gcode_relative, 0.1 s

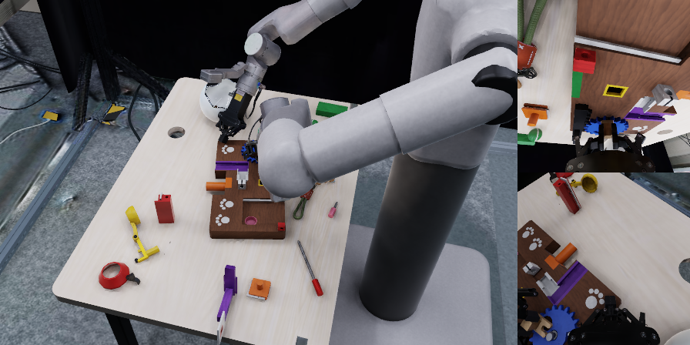R 503 -117 43, 27 65 -71, 81 -55 -20, 0. L 388 -66 60, 24 -44 -87, 88 47 1, 12. Camera 167 853 984, 17 -67 -72, -97 -24 0

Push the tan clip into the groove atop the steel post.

T1 G91 G1 X0.0 Y0.0 Z0.0 A0.0 B0.0 C0.0 S0.2
T2 G91 G1 X1.3 Y-1.8 Z0.0 A0.0 B0.0 C0.0 S0.0
